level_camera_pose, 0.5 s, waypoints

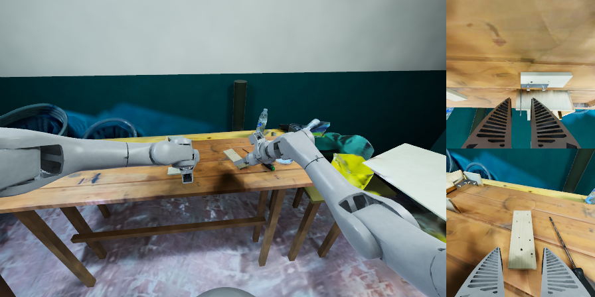R 105 558 730, -35 69 64, 88 0 48, 83. L -162 530 692, -13 65 75, -99 0 -17, 38. Base. Camera 597, 0 55 83, 100 -1 0
R526639433465569564588500548083 L459633423487565575401500483038 B500500500

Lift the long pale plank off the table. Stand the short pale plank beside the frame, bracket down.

R525643434465568564588500548078 L459635426487565575401500483030
